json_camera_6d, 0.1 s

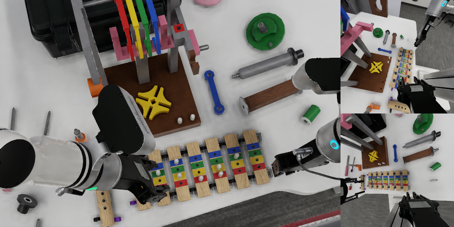R 192 93 772, -29 37 88, 94 -9 34, 18. L -26 103 745, 47 19 86, 46 78 -43, 42. Camera 822, 0 -34 -94
{"right": {"position": [0.192, 0.093, 0.772], "rotation": [-0.204, -0.923, 0.325, 0.935, -0.085, 0.344], "gripper": 0.018}, "left": {"position": [-0.026, 0.103, 0.745], "rotation": [0.752, -0.599, -0.275, 0.463, 0.777, -0.426], "gripper": 0.042}}

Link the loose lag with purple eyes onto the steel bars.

{"right": {"position": [0.192, 0.093, 0.773], "rotation": [-0.204, -0.923, 0.326, 0.935, -0.085, 0.344], "gripper": 0.018}, "left": {"position": [-0.035, 0.107, 0.726], "rotation": [0.708, -0.687, -0.160, 0.574, 0.693, -0.436], "gripper": 0.041}}
